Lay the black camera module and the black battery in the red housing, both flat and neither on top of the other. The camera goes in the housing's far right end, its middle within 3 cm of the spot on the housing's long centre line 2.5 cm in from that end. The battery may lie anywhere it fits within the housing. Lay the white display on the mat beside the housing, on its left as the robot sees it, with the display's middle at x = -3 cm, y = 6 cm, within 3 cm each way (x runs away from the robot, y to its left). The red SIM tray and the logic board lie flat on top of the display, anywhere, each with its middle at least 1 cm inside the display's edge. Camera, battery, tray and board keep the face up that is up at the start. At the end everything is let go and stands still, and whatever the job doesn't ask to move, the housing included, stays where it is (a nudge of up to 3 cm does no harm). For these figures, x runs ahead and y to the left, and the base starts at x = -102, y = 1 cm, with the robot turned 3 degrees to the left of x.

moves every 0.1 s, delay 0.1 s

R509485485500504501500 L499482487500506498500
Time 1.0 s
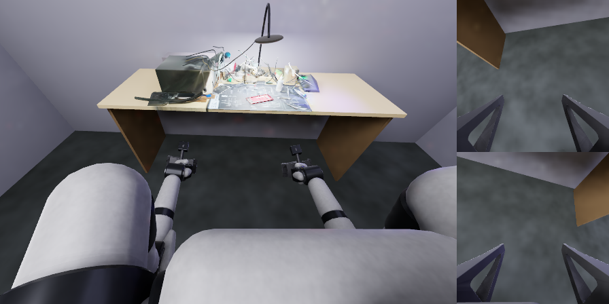C546 R582661380512569571598479505089e574603263 L443657382486567573598519500089e453602263

R521469470501508502500 L496467472500512496500
R529461462502510502500 L490460462500515496500
R530468458500510502500 L486468457498514497500
R524469458499509502500 L492468458498514497500
R524466460500509502500e490507470 L494464461499514497500
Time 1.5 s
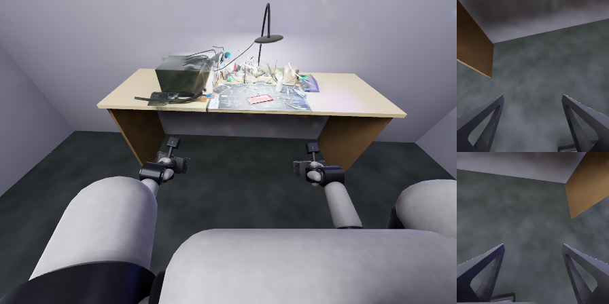C546 R592643365517569570598485490089e575607251 L442636369510564576597511478089e440600248

R525465460501509502500e488507474 L494464461498515496500
R523466460501509504500 L495466460498515496500
R520466461501508504500 L496466461498515496500
R521464462501509503500 L498466461498515496500
R520465462500509503500 L497465461498515496500
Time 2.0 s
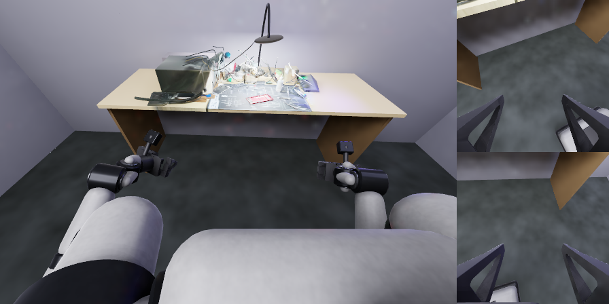C546 R604624346524569568596492475089e574607240 L439614351534562571588504453089e431593232

R525465464499507504500 L498465462499515495500
R518476474499505500500e520471476 L500481476499509497500e496470479
R516478479499505499500 L501495490499503499500e496465487
R500488487500502501500 L499500497
R511478482501505499500 L497498498
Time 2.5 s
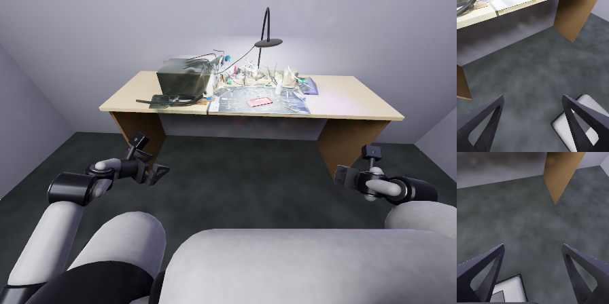C545 R613617333529570566593495465089e580601230 L441609342548559564580499440089e429586224

R512477479500504502500 L497498499
R510479483500505500500 L497498498
R502488493 L498499499
R503484488500502500500 L499502499
R514477480500504501500 L499505500
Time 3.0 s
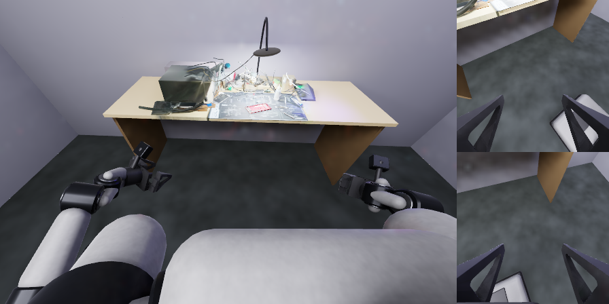C546 R615627328530570564592497460089e578606224 L440623342547560565581500441089e429592223

R511481483500504500500 L500505499
R507481485500504500500
R505485488500503500500 L501502500
R508482486500503500500 L500504499
R508482487501503500500 L500502500
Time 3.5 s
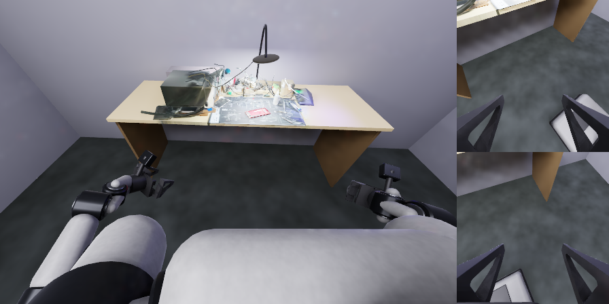C546 R621626320533571562589498455089e577603219 L441630343547560564580500441089e430590224

R509483486500504500500 L501504499
R506487489 L500502500
R506488491500502500500 L501502501
R504492492 L501503501
R503493493500501500500 L500504500
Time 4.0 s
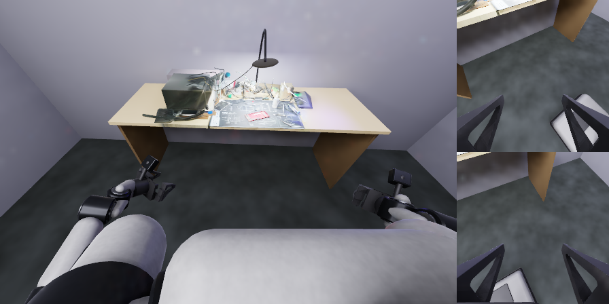C546 R619627317534571562588500452089e573603216 L437637341547560564581499441089e427592223

R504492493500502500500 L500502500
R504492494 L500502499
R505491494
R503495495
R501498496
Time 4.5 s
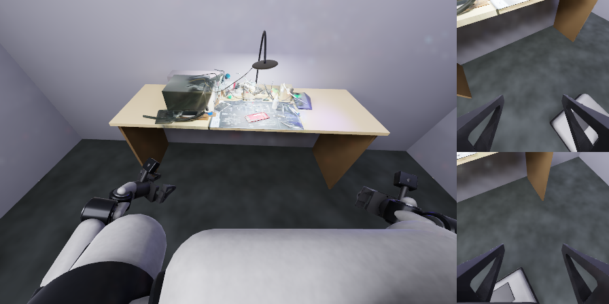C546 R624628316534571561587501451089e576604216 L440640342547560565581500442089e431593224

R501498498
R501498499
R501498499
R501497499
R501498499
R501498499
hold
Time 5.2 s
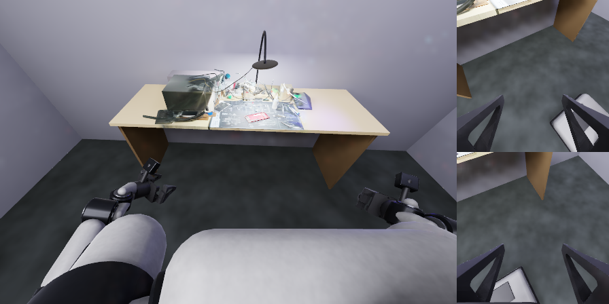C546 R624628315534571561587501451089e577604216 L440641342547561565581500442089e431593224

hold
B504497502
B508494503
B512491503
B514489503
B515488504
B516488504
B516488504
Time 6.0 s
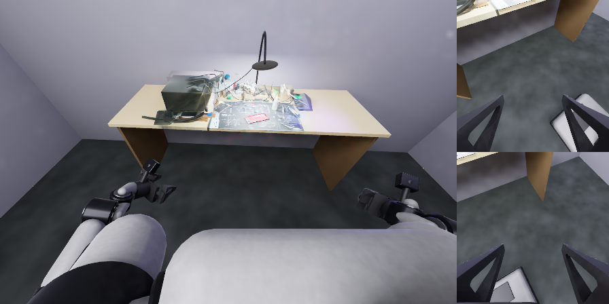C546 R619626319535571561587500450089e570601219 L435638347547561564581500441089e425591229

B516488503
B516488503
B516488504
B516488504
B515487504
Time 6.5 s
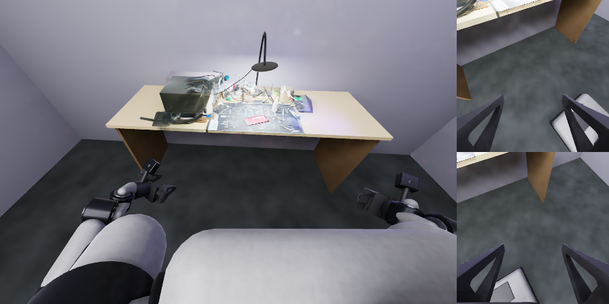C546 R626629313535571561587500450089e577605213 L442642341547561564581500441089e432594223

B515487504
B515488503
B516488503
B516488503
B516488504
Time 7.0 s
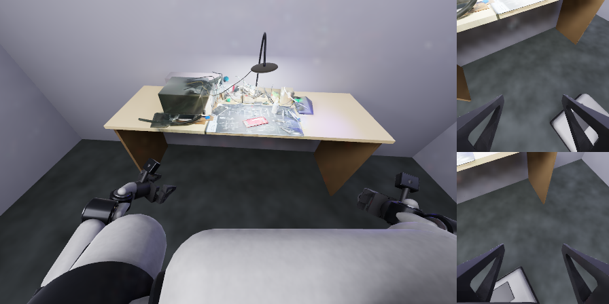C546 R625631315535571561587500450089e577607216 L441643343547561564581500441089e432596225

B516488504
B516488504
B515488503
B515488503
B515488504
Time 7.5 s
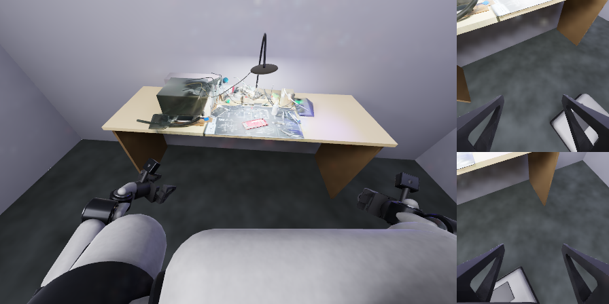C546 R629630312535571561587500450089e580606212 L445643340547561564581500441089e435595222

B516488504
B516488504
B516488504
B516487503
B516487503
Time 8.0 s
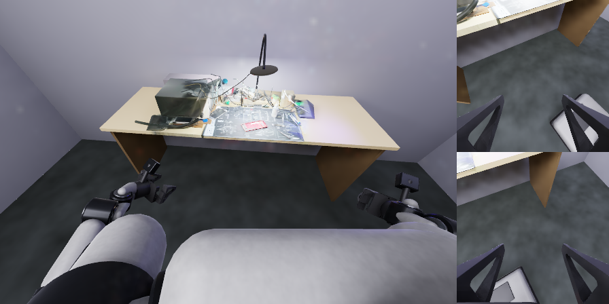C546 R625629315535571561587500450089e576605215 L441641343547561564581500441089e431594225

B516487503
B516488504
B515488504
B515488504
B515488504
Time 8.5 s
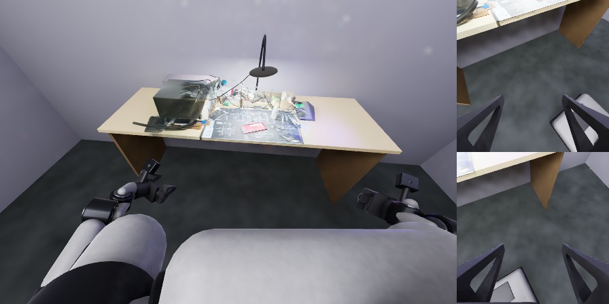C546 R622627314535571561586500450089e573602215 L438639344547561564581500441089e428592226

B516488504
B516488503
B516488503
B516488504
B515488504
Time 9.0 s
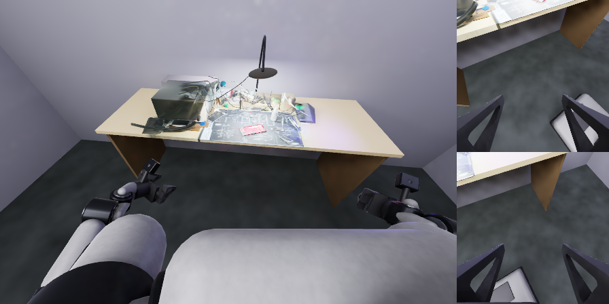C546 R625627318533571562588500452089e579602217 L440639341545561566582500443089e434592223

B515488504
B515488504
B516488503
B516488503
B516487503
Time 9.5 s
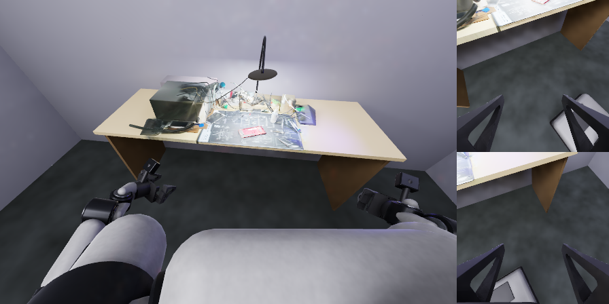C546 R626628314534571561587500451089e578603215 L441640341547561565581500442089e432593223

B516487504
B516487504
B516488504
B515488504
B515488504
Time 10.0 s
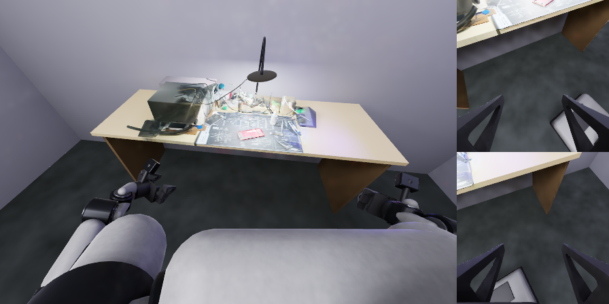C545 R629629316535571561587500450089e581605216 L445641343547561564581500441089e435594225

B515488503
B516488503
B516488503
B516488504
B516488504
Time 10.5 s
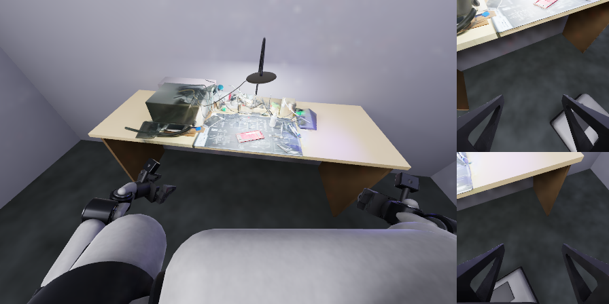C545 R624623317535571561587500450089e576599217 L440635344547561564581500441089e431588226

B515488504
B515488504
B515488504
B516487503
B516487503
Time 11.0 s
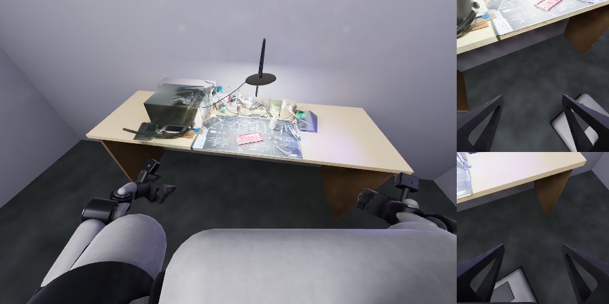C546 R625623317534571561587500450089e577599217 L441635344547561564581500442089e431588226

B516487503
B516488504
B516488504
B515488504
B515488503
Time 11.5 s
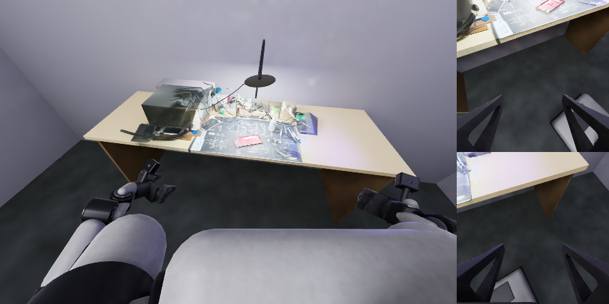C546 R626628317534571561587500450089e578603218 L442640345547561565581500442089e433593227

B515488503
B516488503
B516488504
B516488504
B516487504
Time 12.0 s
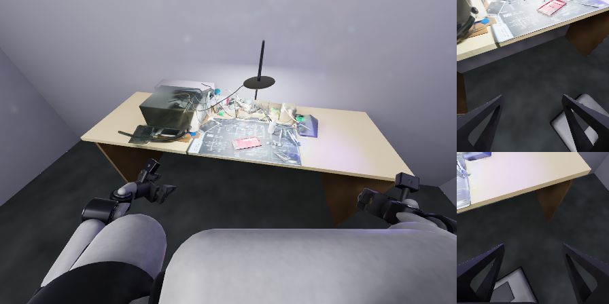C546 R623628314535571561587500450089e575604215 L439641342547561564581500441089e430593224

B515487504
B515487504
B515488504
B516488504
B516488503
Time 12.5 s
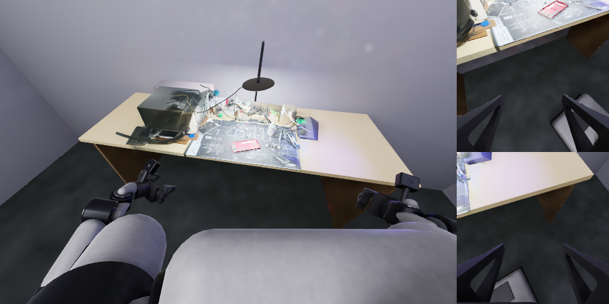C546 R626626314535571561586500449089e577602215 L443639344547561564581500441089e432591226

B516488503
B516488503
B515488504
B515488504
B515488504
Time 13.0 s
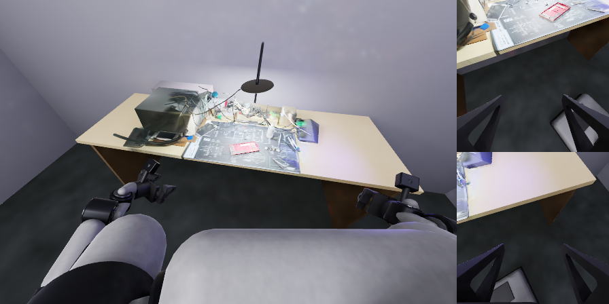C546 R624627315535571561587500450089e576603216 L440639344547561564581500441089e430592226

B516488503
B516487503
B516487504
B516487504
B516488504
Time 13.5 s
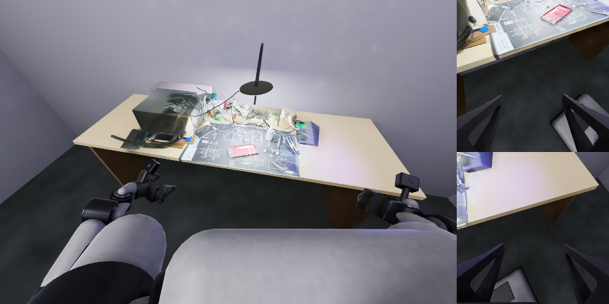C546 R625626314535571561587500450089e577602214 L441639342547561564581500441089e431591224

B515488504
B515488504
B515488503
B516488503
B516488503
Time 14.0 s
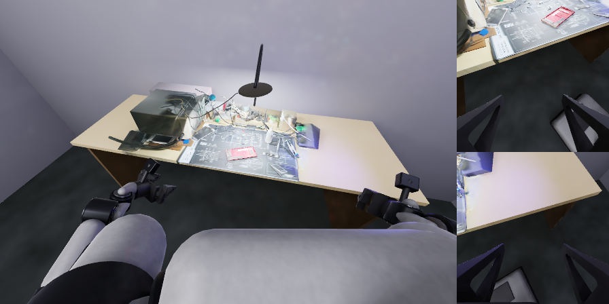C546 R628626316534571561587500451089e580601216 L444638343547561565581500442089e435591225

B516488504
B516487504
B515487504
B515487504
B515488503
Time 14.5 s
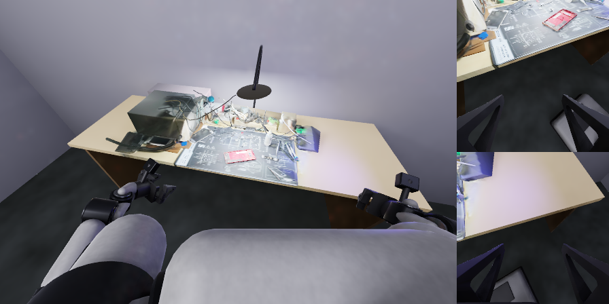C546 R628625318534571561587500451089e580601219 L444637345547561565581500442089e435590227

B515488503
B516488504
B516488504
B516488504
B516488504
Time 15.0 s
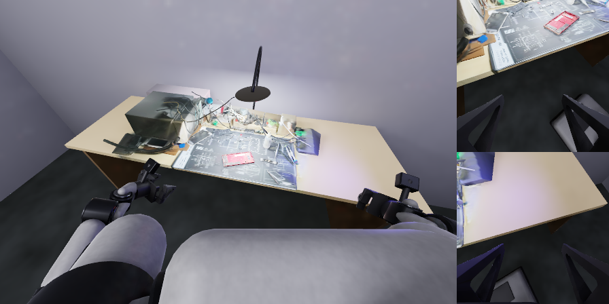C546 R621631318535571561587500450089e573607218 L437644346547561564581500441089e427596228

B515487503
B515487503
B515487503
B516488504
B516488504
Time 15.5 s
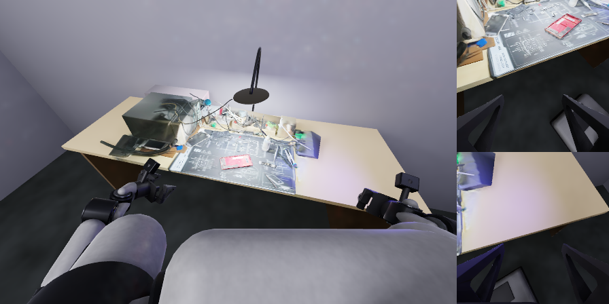C546 R621629311535571561586500450089e572605212 L437641340547561564581500441089e427594222

B516488504
B516488504
B515488504
B515488503
B515487503
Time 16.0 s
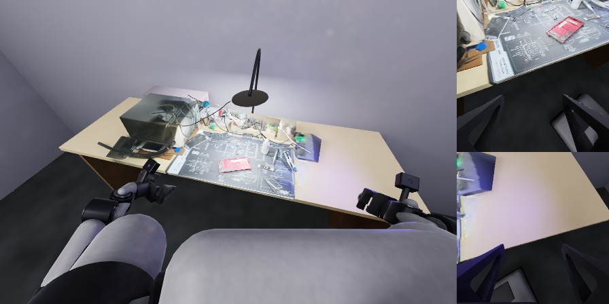C546 R622626315534571561587500451089e575602215 L438639341546561565581500442089e429591223

B515487503
B516487504
B516488504
B516488504
B516488504
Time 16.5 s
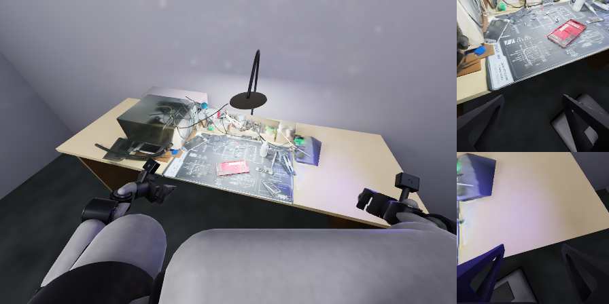C546 R623627316534571561587500451089e576603216 L439639343547561565581500442089e430592225

B515488504
B515488503
B515487503
B516487503
B516487504
